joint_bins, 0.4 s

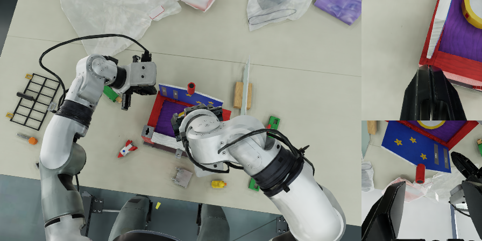R joints -132 -49 86 11 -5 -54 65, 301 -11 252, 45 18 -87, -42 91 -3, 55. L joints -83 43 -60 53 -29 10 -77, 382 96 102, 9 -64 -76, -99 -15 0, 0. Camera 141 -16 837, 24 4 -97, 17 -98 0

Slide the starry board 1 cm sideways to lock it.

154 97 102 69 94 109 94 172 128 129 128 127 128 128 128 0
